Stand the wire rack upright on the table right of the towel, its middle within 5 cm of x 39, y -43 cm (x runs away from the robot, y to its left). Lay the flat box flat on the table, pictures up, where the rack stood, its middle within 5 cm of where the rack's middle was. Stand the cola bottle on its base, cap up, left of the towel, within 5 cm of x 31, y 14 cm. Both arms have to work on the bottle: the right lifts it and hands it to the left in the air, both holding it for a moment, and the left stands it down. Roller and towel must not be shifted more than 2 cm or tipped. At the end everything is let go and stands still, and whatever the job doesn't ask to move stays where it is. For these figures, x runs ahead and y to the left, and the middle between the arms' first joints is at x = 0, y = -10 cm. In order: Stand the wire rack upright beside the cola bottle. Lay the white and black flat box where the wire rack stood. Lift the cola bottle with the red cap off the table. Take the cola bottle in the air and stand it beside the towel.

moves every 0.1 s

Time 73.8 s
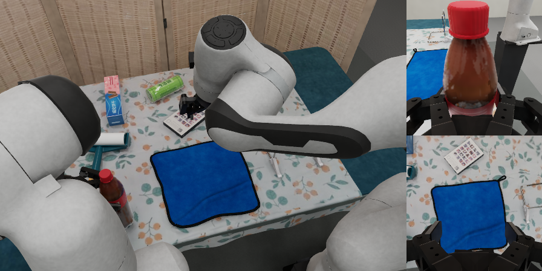C551 R502659394495594534599501514085e596577300 L445698360590542513514499401052e446577305

L499503506
L500503503
L500502501
hold
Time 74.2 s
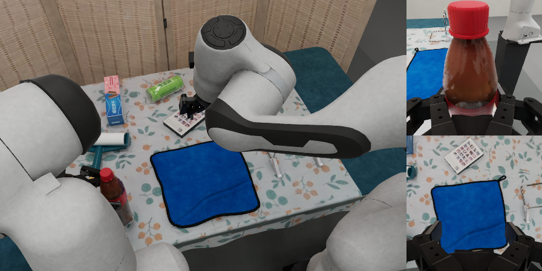C551 R502659394495594534599501514085e596577300 L445699361590543513515499401052e445577306

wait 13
L500501500
L500503500
L500506500
L500508500
L500510499
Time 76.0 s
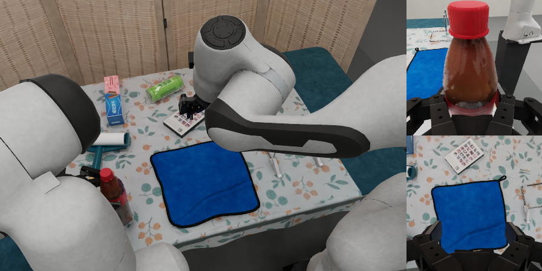C551 R502660394495594534599501514085e596577300 L445699361590543513515499401052e445577306

L500512499
L500513499
L500513499
L500513500
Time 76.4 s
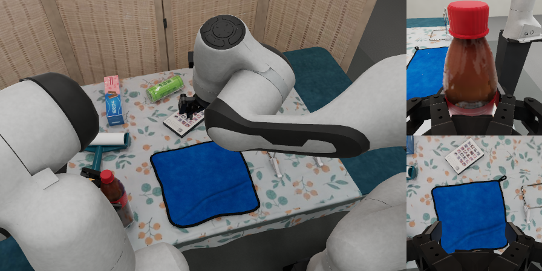C551 R502659394494594534599501514085e596577300 L445701361590542513515499401052e444578307

L500500500
hold
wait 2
L500500500500500500533
L500500500500500500533
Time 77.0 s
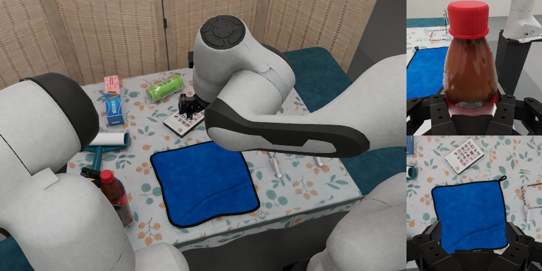C551 R502659394494594534599501514085e596577300 L445701361590542513515499401056e444578308

L500500500500500500533
L500500500500500500525
L500500500500500500514
hold
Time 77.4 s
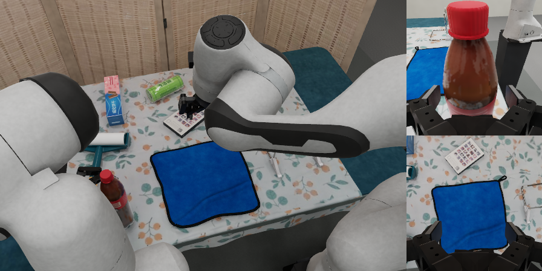C551 R502659394494594534599501514085e596577300 L445701361590542513515499401085e444578308

hold
hold
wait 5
L492496499
L484493497
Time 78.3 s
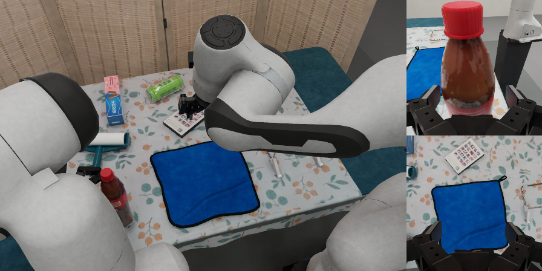C551 R502659394494594534599501514085e596577300 L444701361589543514515500401085e444578307

L467484494
L453477490
L447475486
L447477485497502499500
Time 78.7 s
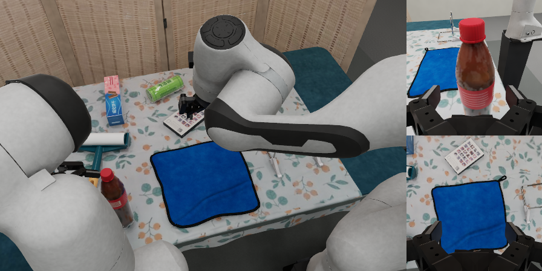C551 R502659394495594534599501514085e596577300 L433694361589542517517503402085e442578306

L457484485496502499500
L467490487495503499500
L481497489495503499500
L490500490495504499500
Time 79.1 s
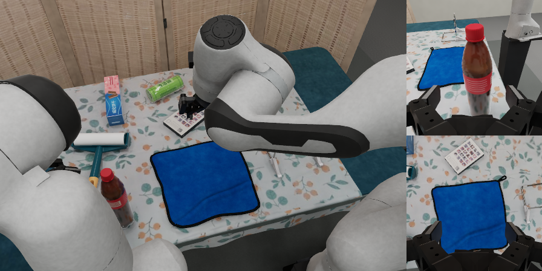C551 R502659394495594534599501514085e596577300 L424690360589543518518504402085e440579306

L496502490495503499500
L497502489495503499500
L498501489495503499500
L498500489495503499500
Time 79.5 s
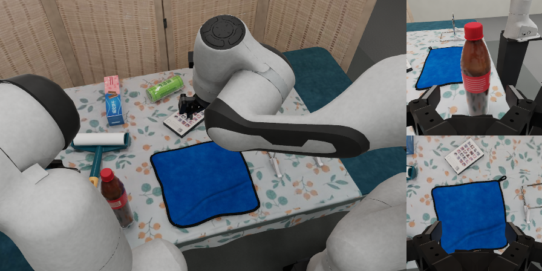C551 R502659394495594534599501514085e596577300 L423690359589542516517502401085e439579307

L497500492496502500500
L497500495
L498500497
hold
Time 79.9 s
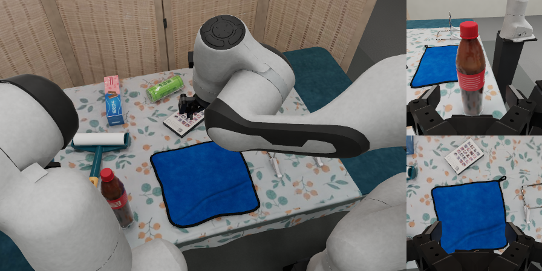C551 R502659394495594534599501514085e596577300 L422690357589543514516499401085e439579307

hold
L502501501
L502501501
hold
hold
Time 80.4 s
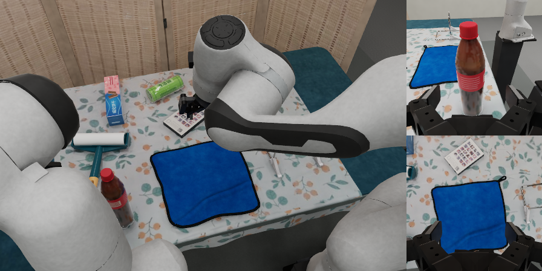C551 R502659394495594534599501514085e596577300 L423690357590543513515499401085e439579307

hold
hold
hold
hold
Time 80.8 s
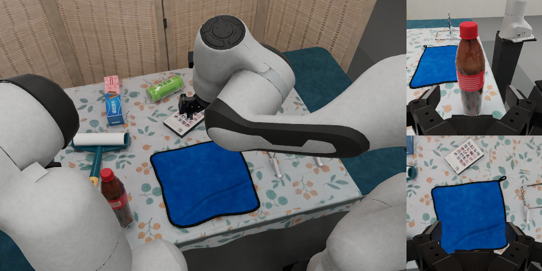C551 R502659394495594534599501514085e596577300 L423690357589543513515499401085e439579307

hold
hold
hold
hold
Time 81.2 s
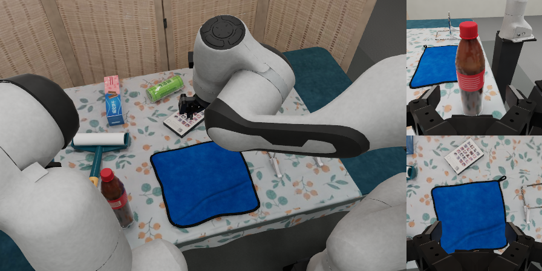C551 R502659394495594534599501514085e596577300 L423690357589543513515499401085e439579307

hold
hold
hold
hold
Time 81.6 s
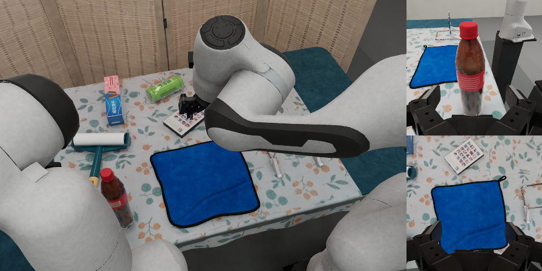C551 R502659394495594534599501514085e596577300 L423690357589543513515499401085e439579307

done
